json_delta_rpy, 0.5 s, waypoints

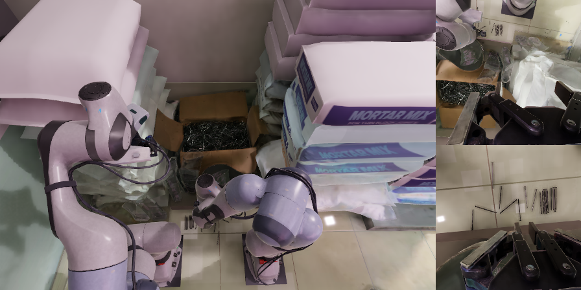R 190 31 173, -6 0 -100, 6 100 0, 21. L 231 260 680, 8 1 -100, -17 99 0, 88. Camera -176 0 1379, 54 -3 -84, -2 -100 2

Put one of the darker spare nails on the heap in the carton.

{"right": {"position": {"x": 1.9, "y": 11.8, "z": -152.8}, "rotation": {"roll": -0.3, "pitch": -6.0, "yaw": -4.8}, "grip": 0.24}, "left": {"position": {"x": 0.1, "y": 0.1, "z": -1.0}}}
